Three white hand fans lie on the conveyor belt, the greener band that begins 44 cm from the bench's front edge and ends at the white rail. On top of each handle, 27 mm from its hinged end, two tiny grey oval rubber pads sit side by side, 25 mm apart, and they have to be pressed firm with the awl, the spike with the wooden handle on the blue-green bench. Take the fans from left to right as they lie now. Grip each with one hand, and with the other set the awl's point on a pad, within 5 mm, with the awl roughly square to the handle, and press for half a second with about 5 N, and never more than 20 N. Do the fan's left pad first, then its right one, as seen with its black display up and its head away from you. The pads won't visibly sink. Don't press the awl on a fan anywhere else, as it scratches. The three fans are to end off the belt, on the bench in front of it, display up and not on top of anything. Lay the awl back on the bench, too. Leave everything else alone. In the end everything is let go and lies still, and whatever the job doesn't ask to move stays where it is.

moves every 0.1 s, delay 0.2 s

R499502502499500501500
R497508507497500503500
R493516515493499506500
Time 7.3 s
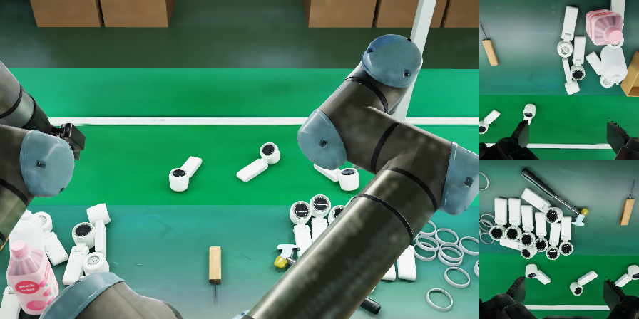C538 R550639429498588547400498499088 L412637426502588548400502501088

R488525524489499509500
R482535531485498510500
R474546536482498511500
R464556538479497510500
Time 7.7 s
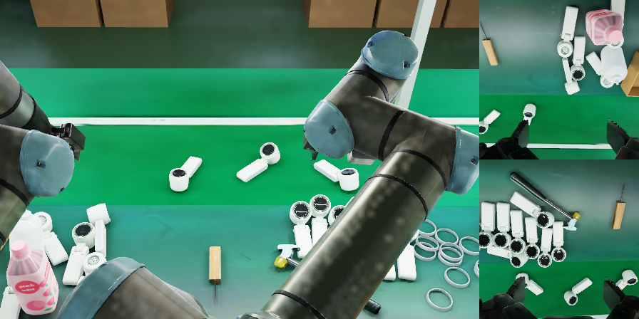C538 R546648437489593535401489499088 L412637426502588548400502501088

R454565539476498508500
R444573536473497504500
R437579530473497501500
R431584522473496498500
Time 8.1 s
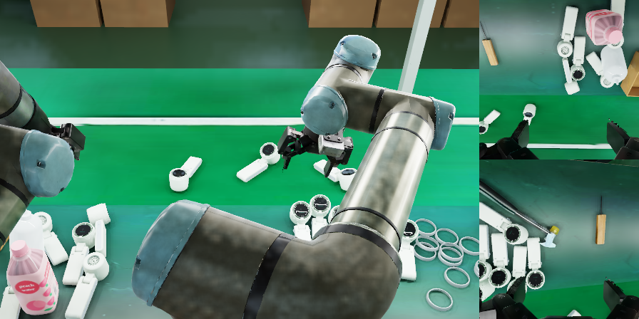C538 R530670450479598506402479501088 L412637426502588548400502501088

R428586513474495495500
R429585504476494492500
R433580495479494490500
R441572489483495489500
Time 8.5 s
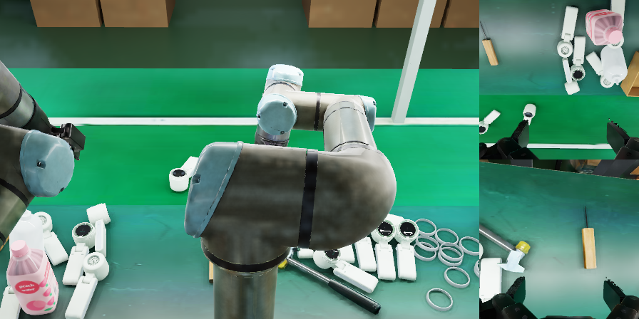C538 R504701455486595472401485501088 L412637426502588548400502501088

R450560487487496490500
R463546487490496492500
R478529492494498495500
R491513497497499498500
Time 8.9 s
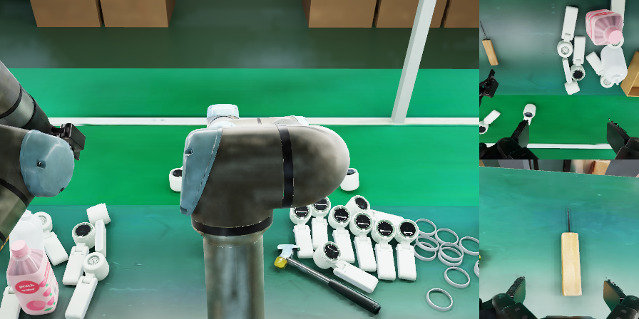C538 R485725450500589455400498497088 L412637426502588548400502501088

R498503500
hold
hold
hold
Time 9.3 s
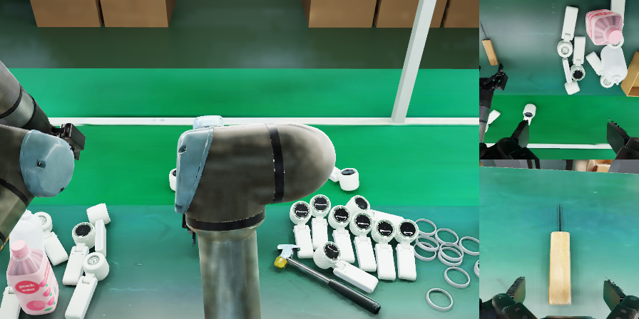C538 R483728449502588453400500496088 L412637426502588548400502501088

R501505497500500500472
R502510493500501500472
R503510493500501500473
R503510493500502500489
R503510493
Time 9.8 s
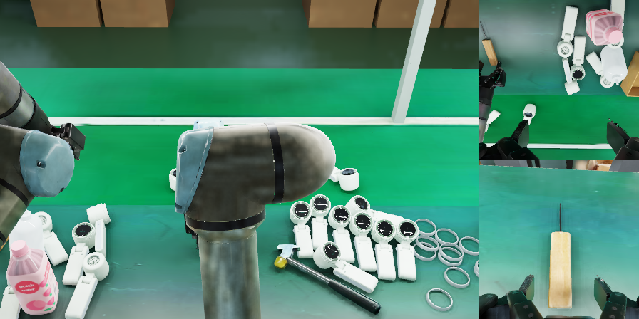C538 R484731447501588453400500497059 L412637426502588548400502501088

R502509493
R501508494
R501509494
R501509494
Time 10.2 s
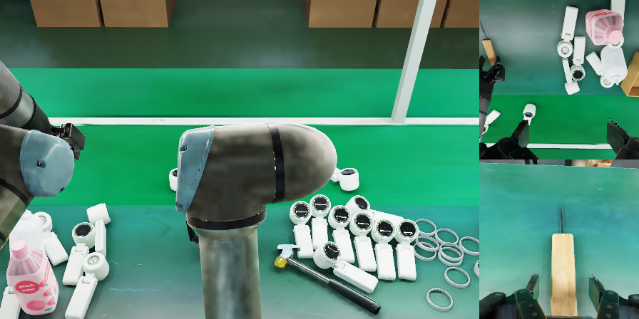C538 R484734445501588452400500498060 L412637426502588548400502501088

R500507496
R500503498500501500460
R500501499500501500460
R500500499500500500460
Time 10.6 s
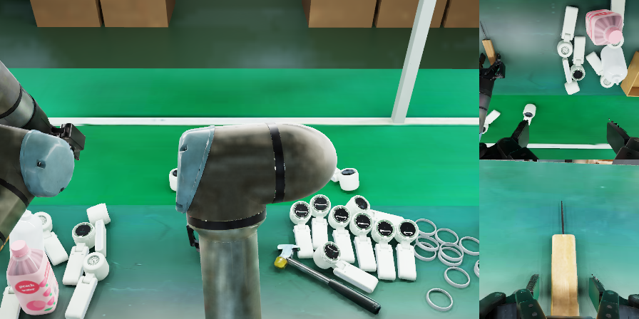C538 R484736443501588453400500498059 L412637426502588548400502501088

R501499499500500500460
R501499499500500500470
R501498500500500499470
R500490500501500499470
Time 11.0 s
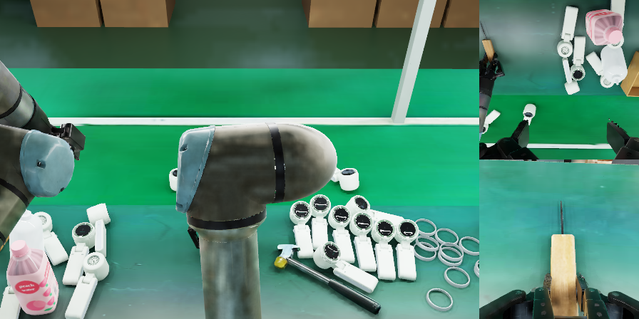C538 R484736443500588453400500498030 L412637426502588548400502501088

R500481500
R506464498502499502490
R512454496502497503490
R523447492505494506490
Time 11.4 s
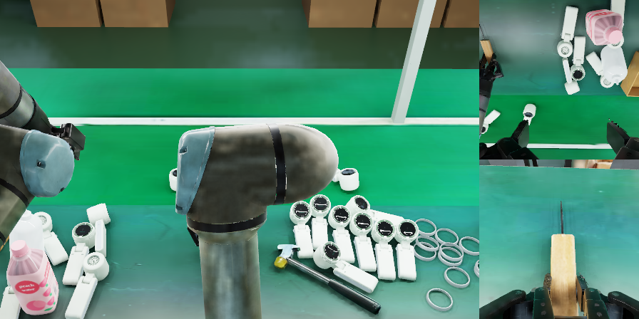C538 R485731443501588453400500498030 L412637426502588548400502501088

R530449488506492508490
R537450485508490510490
R537451485508490510490
R538451485508490510490
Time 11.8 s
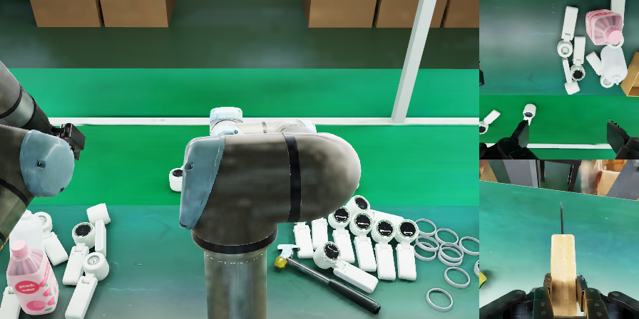C538 R495712440496591459401491488030 L412637426502588548400502501088

R538451485508491509490
R538451484508490510490
R537451484508490510490
R537451484507490510490
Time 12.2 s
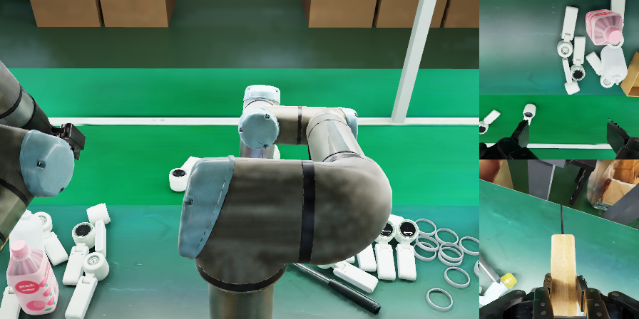C538 R509694435489594467405480475030 L412637426502588548400502501088

R537450485508491509490
R536452486508491509490
R535453486508491509490
R527464490505493507490
